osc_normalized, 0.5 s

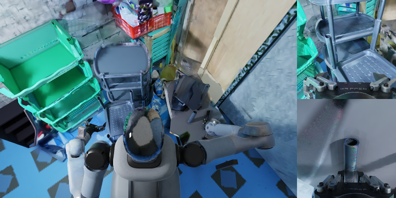R 380 -507 21, 54 -19 -82, 31 95 -1, 26. L 299 333 221, 79 -21 -58, -28 -96 -4, 103. Camera -142 -14 1370, 47 0 -88, 1 -100 0

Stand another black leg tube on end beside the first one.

[-0.017, 0.069, 0.265, 0.247, 0.094, -0.219, 0.75, 0.000, 0.000, 0.000, 0.000, 0.000, 0.000, -1.00]
